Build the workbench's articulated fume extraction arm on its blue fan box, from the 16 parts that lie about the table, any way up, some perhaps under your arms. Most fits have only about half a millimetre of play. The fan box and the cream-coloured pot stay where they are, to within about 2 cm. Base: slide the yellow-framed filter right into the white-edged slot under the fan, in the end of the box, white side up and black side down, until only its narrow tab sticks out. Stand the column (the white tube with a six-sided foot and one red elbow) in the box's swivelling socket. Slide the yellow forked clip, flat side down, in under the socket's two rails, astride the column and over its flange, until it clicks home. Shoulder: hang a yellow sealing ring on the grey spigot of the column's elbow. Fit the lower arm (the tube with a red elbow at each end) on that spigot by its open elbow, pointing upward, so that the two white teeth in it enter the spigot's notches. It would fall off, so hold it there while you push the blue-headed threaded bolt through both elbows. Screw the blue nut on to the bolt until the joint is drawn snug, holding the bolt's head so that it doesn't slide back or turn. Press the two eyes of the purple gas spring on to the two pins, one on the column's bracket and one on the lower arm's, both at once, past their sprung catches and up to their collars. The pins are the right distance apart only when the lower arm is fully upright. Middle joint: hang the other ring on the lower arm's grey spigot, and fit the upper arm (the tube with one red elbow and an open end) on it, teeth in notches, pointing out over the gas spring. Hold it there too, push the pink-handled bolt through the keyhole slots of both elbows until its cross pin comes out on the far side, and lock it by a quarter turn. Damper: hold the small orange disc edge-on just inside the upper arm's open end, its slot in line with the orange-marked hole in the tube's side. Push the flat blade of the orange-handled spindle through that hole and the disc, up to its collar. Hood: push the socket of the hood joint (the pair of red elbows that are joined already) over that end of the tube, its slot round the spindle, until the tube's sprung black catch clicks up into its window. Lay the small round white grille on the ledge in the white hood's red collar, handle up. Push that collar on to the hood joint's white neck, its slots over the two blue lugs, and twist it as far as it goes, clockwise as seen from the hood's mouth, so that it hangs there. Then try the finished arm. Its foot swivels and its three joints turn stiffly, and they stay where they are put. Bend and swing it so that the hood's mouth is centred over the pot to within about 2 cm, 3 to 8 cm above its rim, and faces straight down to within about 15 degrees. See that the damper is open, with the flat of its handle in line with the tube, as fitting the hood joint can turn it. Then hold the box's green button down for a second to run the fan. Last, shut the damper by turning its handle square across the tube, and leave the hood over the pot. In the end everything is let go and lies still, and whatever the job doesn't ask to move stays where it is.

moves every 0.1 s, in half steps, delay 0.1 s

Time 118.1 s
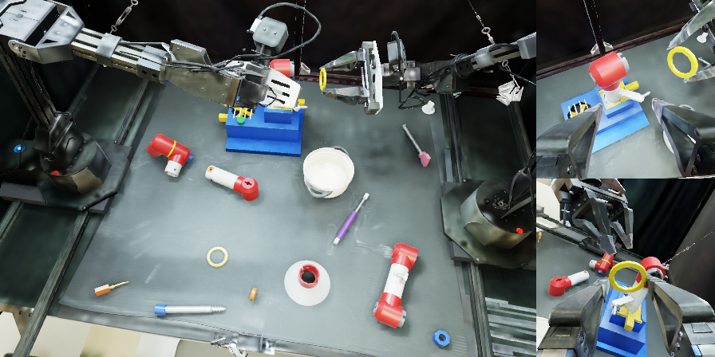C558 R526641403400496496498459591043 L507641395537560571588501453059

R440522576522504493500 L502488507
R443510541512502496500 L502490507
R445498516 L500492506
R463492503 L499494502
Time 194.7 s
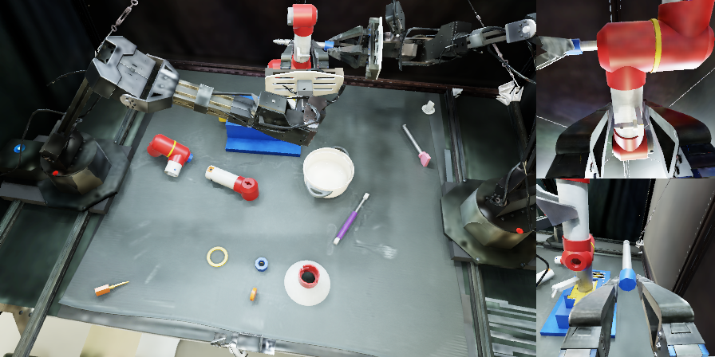C558 R537640427401498514514490598019 L519627413501498600400500501033

R594468453446488502490
R585488448449488501490
R576500449451488499490
R562520452456490499490
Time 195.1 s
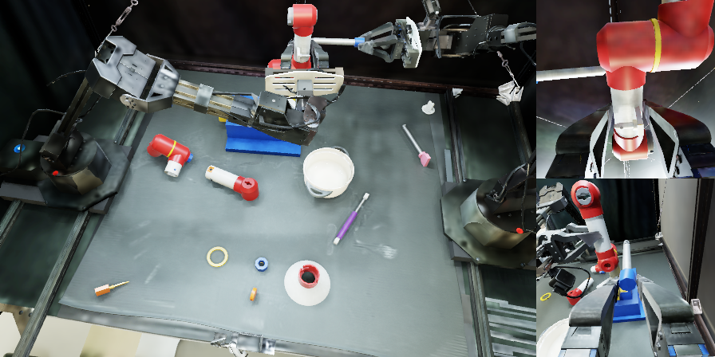C558 R552635420400499508507523597019 L519627413501498600400499501033

R556536458460492498490
R537546462467492498490
R522550468470494500490
R496536477481496499490
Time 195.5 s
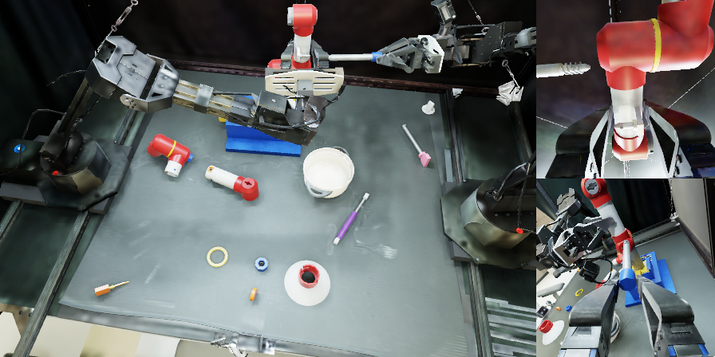C558 R560641412400501501501546589019 L519627413501499600400499501033

R478520490489500500490
R481512495
R489508496
R499508497
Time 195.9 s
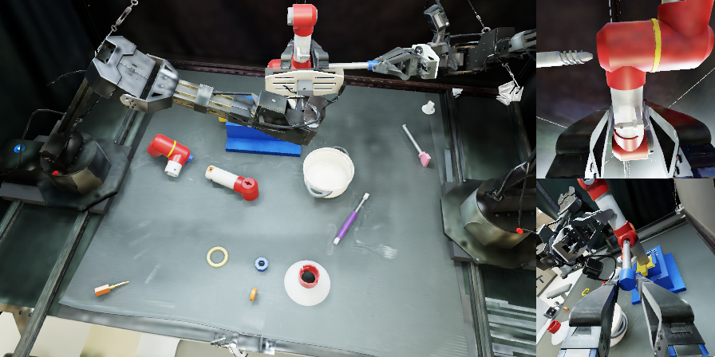C558 R558642411400500500501549587019 L519627413501499600400499501033

R500508500
R501508498
R501506498
R501508498
hold
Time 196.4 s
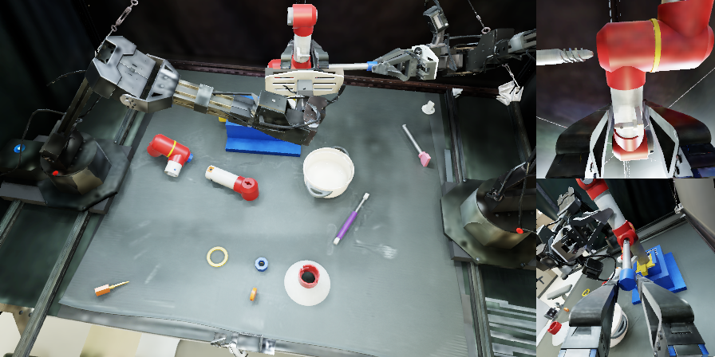C558 R558643411400500501501550587019 L519627413501499600400499501033

hold
hold
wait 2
R497502501502500501490
R495504502503500503490
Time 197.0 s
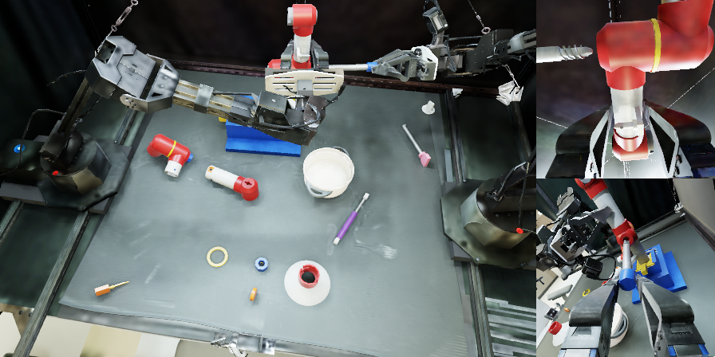C558 R558643411400500501501551586019 L519627413501499600400499501033

R495502502
R494498498
R498498499
hold
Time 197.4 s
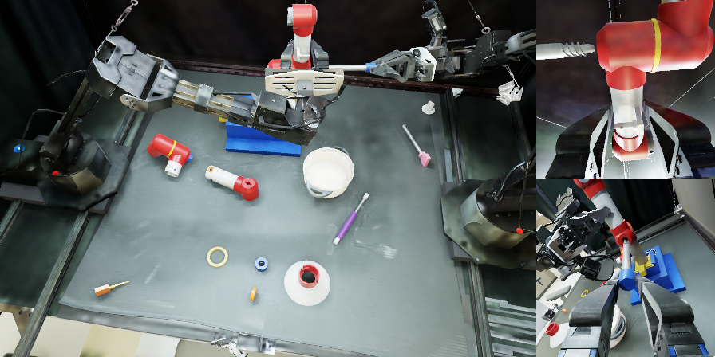C558 R557644411400499502501550587019 L519627413501499600400499501033

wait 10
R498498499
R496500501
R492500499
R493500502
R493500502
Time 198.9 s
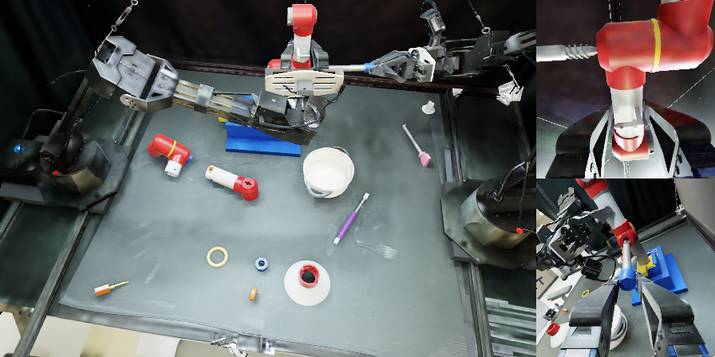C558 R556644411400499501500550587019 L519627413501499600400499501033

R492500504
R493498502470502500490
R495498502441502500490
R495500502423500500490
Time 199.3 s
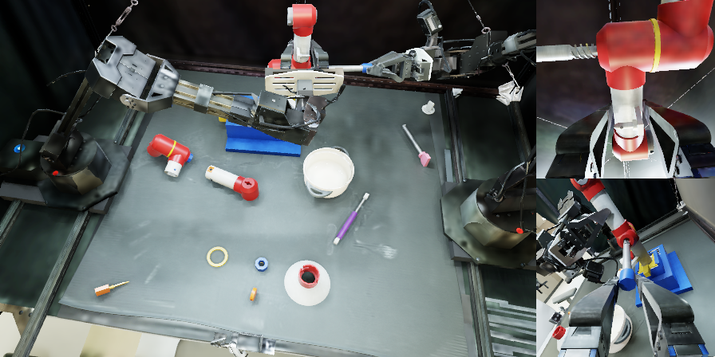C558 R555644411400499501500559580019 L519627413501499600400499501033

R495500502422500499490
R495500502422500499490
R495500502422502497490
R497498503418502498490
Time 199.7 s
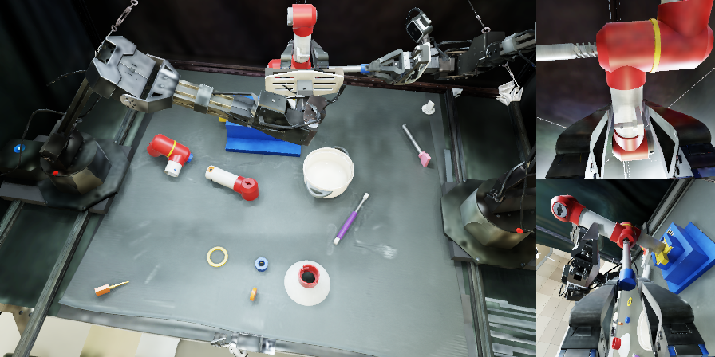C558 R554644410400500501500592540019 L519627413501499600400499501033

R497496503411502498490
R497496501409500499490
R496498501409500499490
R496498501411500498490
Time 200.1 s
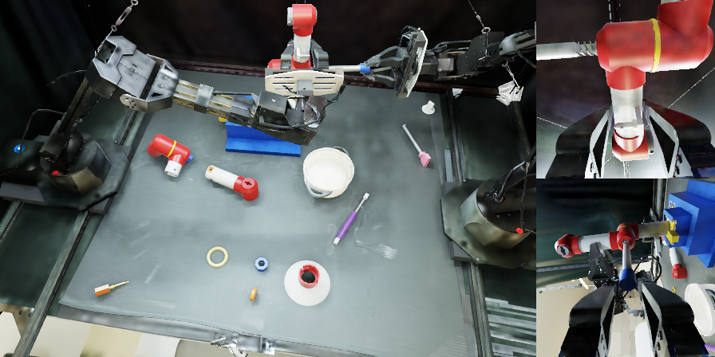C558 R554644411400501501500597475019 L519627413501499600400499501033

R496500501410500497490
R496500499409500499490
R496500499410500497490
R496502499410500497490
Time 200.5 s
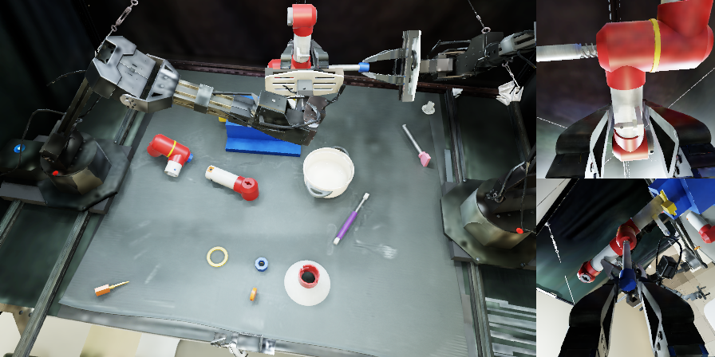C558 R553643411400501501500571429019 L519627413501499600400499501033

R496500499410500497490
R496502499407500498490
R497500497407500498490
R497500497443498498490
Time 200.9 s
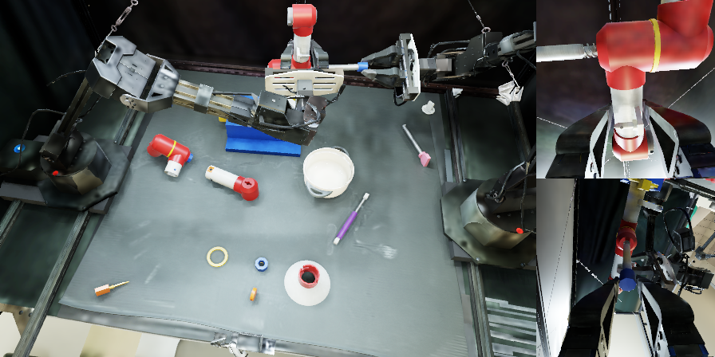C558 R552643411400501500500518402019 L519627413501499600400499501033

R499502496477500498490
hold
hold
hold
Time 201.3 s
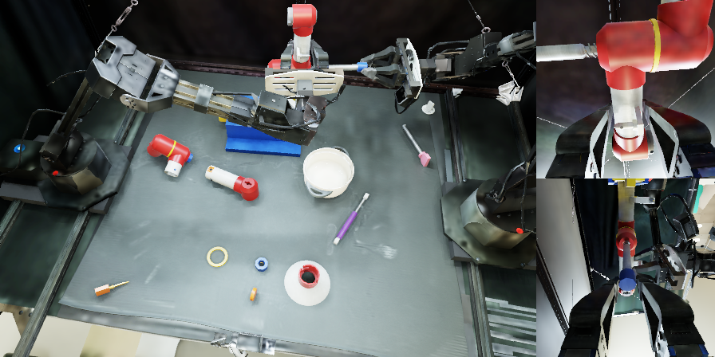C558 R552643411400501499501502400019 L519627413501499600400499501033

R499502496
hold
hold
hold
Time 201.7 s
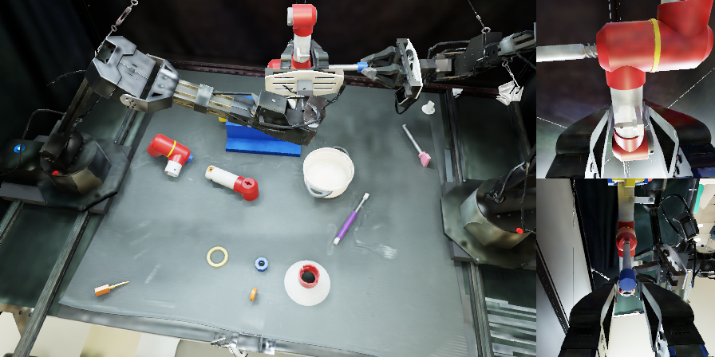C558 R552643411400502500500501400019 L519627413501499600400499501033

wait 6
R496500501494498500490
R493500502487498500490
R491500501483498500490
R489498502481498499490
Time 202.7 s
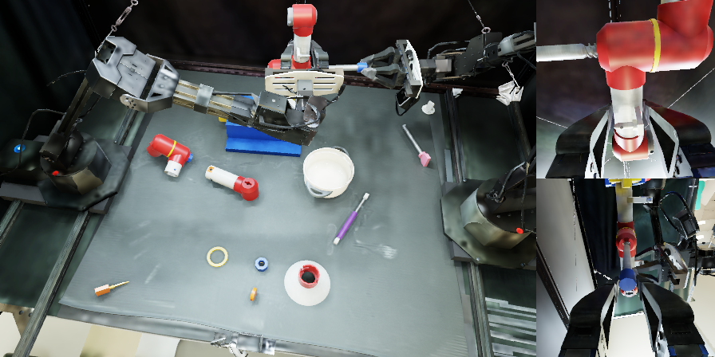C558 R552643411400502500500495400019 L519627413501499600400499501033

R489498502481498499490
R487498502483498500490
R484498503483498500490
R482498502483498500490
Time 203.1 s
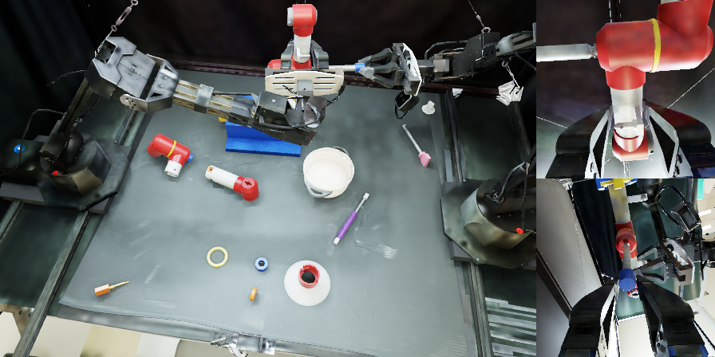C558 R551643411400502499500482402019 L519627413501499600400499501033

R478498503481498499490
R478498503480498501490
R478498503482498502490
R478498503482498502490
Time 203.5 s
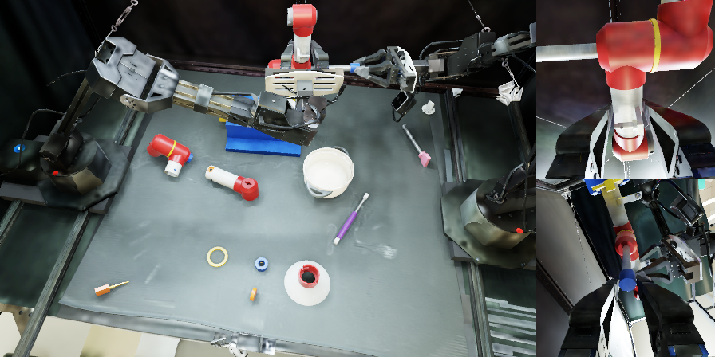C558 R548644411400502499501470405019 L519627413501499600400499501033

R482496502460500500490
R484498503436498500490
R486496503426498499490
R488496504426498499490
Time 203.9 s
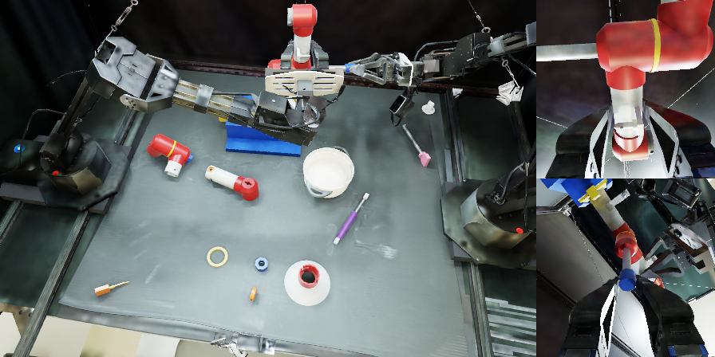C558 R545644411400502498501442418019 L519627413501499600400499501033

R488496504425500501490
R489496502423500500490
R489498502422500499490
R488498504423500500490
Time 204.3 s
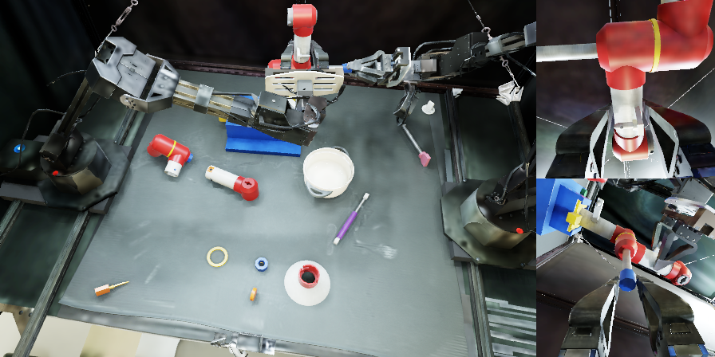C558 R544643411400501497501410457019 L519627413501499600400499501033

R488496504423500500490
R488496504423500500490
R488496504423498500490
R490498505423498500490
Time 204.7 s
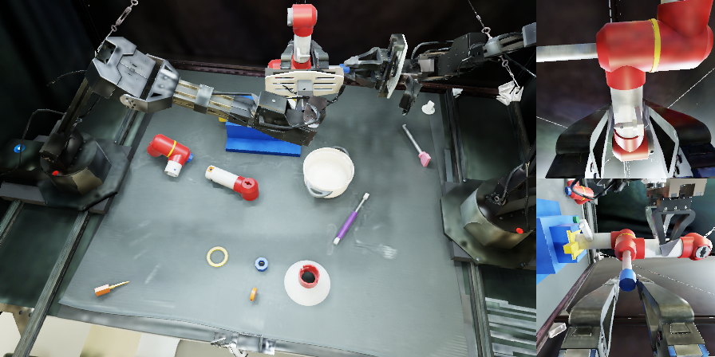C558 R542643410400499498501401512019 L519627413501499600400499501033

R492498505451500499490
R494498504481500499490
R496498505
R496498505
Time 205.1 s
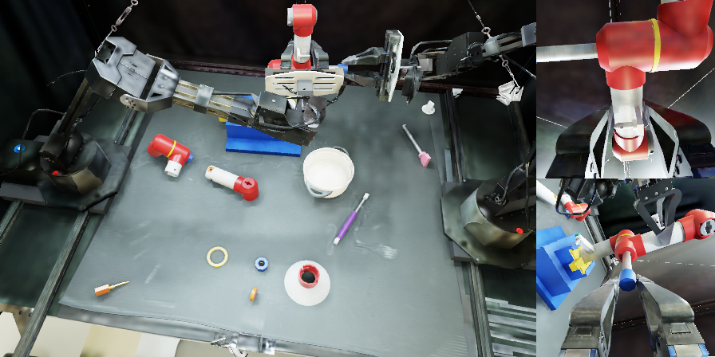C558 R541643411400499498500405532019 L519627413501499600400499501033

R494498504
R496498505
R497500503
hold
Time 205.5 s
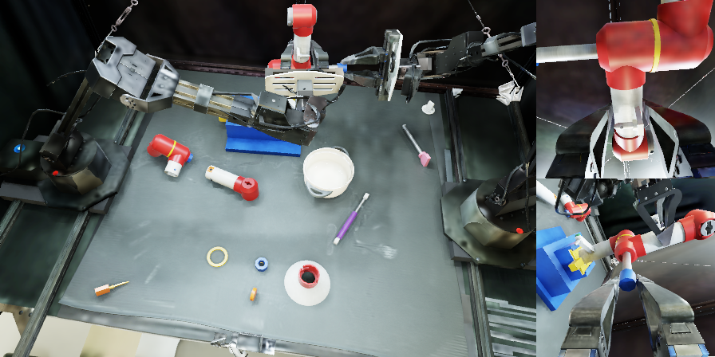C558 R541643411400499497500405532019 L519627413501499600400499501033

hold
hold
R503500503
R503498503
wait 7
R496500501
R489500500499502502490
R487500502
R483500500
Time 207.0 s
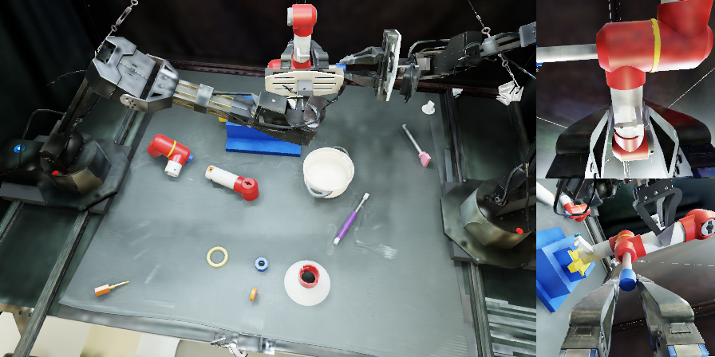C558 R540643411400499497500406533019 L519627413501499600400499501033

R482498502
R480498501
R487500500
R493500502
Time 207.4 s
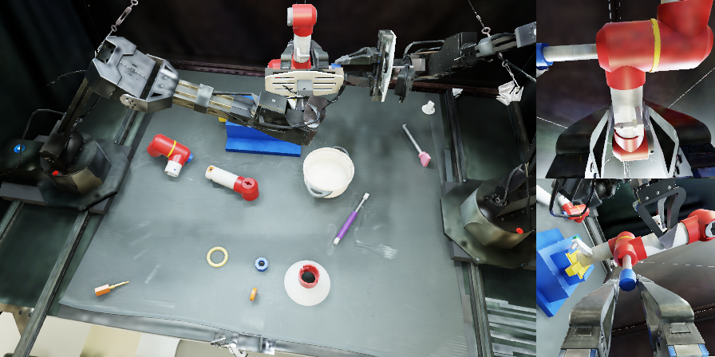C558 R537643411400498497501406534019 L519627413501499600400499501033

hold
hold
hold
hold
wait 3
